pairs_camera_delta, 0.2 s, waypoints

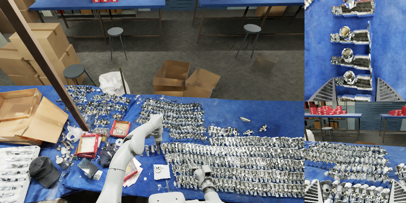R 300 372 1107, -5 -49 87, 100 -7 2, 119. L 42 369 1325, 4 76 65, -9 -65 76, 70. Camera 1301, -3 -63 -77

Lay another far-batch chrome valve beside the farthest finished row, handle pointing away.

L: position x=+0 y=-7 z=-7 rotation rx=+0.1 ry=+0.0 rz=+0.0 grip=+2
